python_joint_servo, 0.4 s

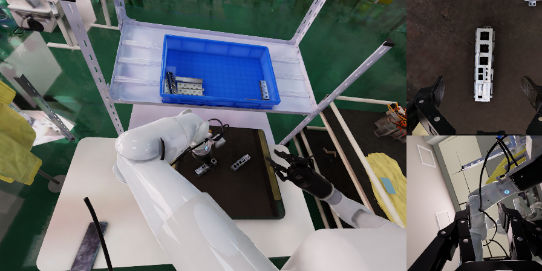R joints 33 -58 -33 44 -15 -87 65, 355 -19 383, 43 87 25, -25 38 -89, 33. L joints -100 52 104 -76 93 47 -78, 439 175 118, 19 -24 -95, -79 -62 0, 92. Camera 73 324 938, 53 -14 -84, -2 -99 16
right.servo_j([0.575, -1.008, -0.578, 0.764, -0.268, -1.511, 1.131])
right.gripper.move(0.033)
left.servo_j([-1.740, 0.900, 1.819, -1.323, 1.616, 0.827, -1.361])
left.gripper.move(0.092)

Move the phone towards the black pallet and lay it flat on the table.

right.servo_j([0.575, -1.007, -0.580, 0.764, -0.267, -1.511, 1.129])
right.gripper.move(0.034)
left.servo_j([-1.739, 0.864, 1.825, -1.342, 1.619, 0.820, -1.367])
